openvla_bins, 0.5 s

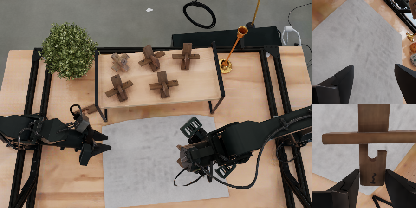R 130 129 779, -20 16 97, -65 -76 -1, 28. L -159 123 820, 87 18 46, 33 48 -81, 45. Camera 926, 1 -35 -94

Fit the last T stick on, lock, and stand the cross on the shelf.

134 126 130 136 113 109 0 110 120 139 144 105 145 147
